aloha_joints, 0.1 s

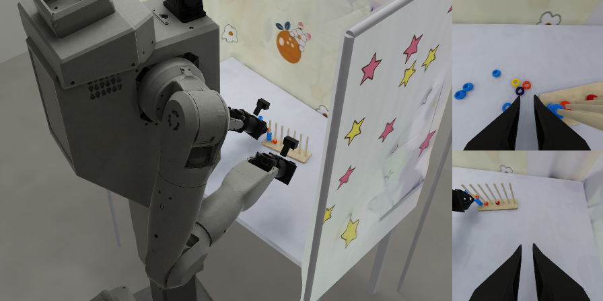R joints 20 -6 23 109 0 -41 -4, 437 -15 148, 69 26 -67, 35 -94 -1, 19. L joints -7 17 -11 -83 31 22 -22, 554 299 33, 73 16 -67, 22 -98 -1, 23. Torso joints -135. Base. Camera -471 -1095 1563, 38 62 -69, 85 -53 0
[-0.117, 0.290, -0.198, -1.443, 0.532, 0.389, -0.389, 0.26, 0.345, -0.097, 0.395, 1.908, 0.003, -0.715, -0.062, 0.21, -0.135, 0.000, 0.000, 0.000]

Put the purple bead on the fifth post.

[-0.116, 0.289, -0.199, -1.438, 0.530, 0.383, -0.387, 0.26, 0.345, -0.097, 0.395, 1.908, 0.003, -0.715, -0.062, 0.23, -0.135, 0.000, 0.000, 0.000]
